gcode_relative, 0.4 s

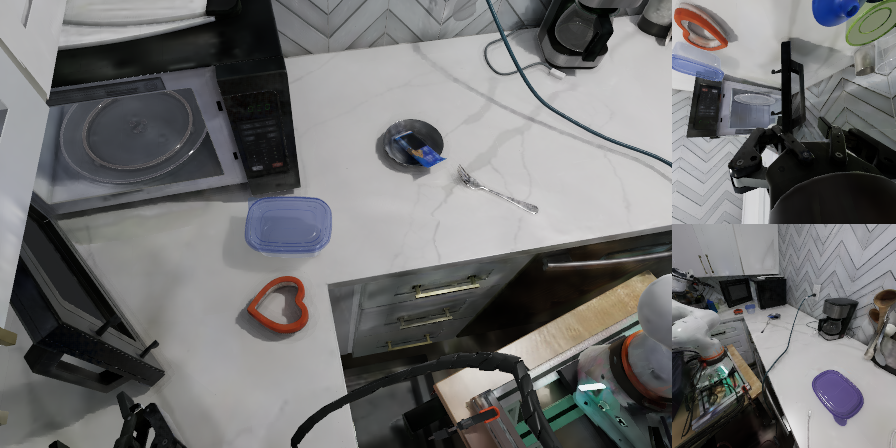R 773 -226 275, 25 -84 -48, 96 27 2, 62. Camera 560 -94 756, -20 -44 -87, -91 42 0

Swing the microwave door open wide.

G91 G1 X0.4 Y-0.8 Z-0.9 A0.0 B0.1 C0.0 S83.6
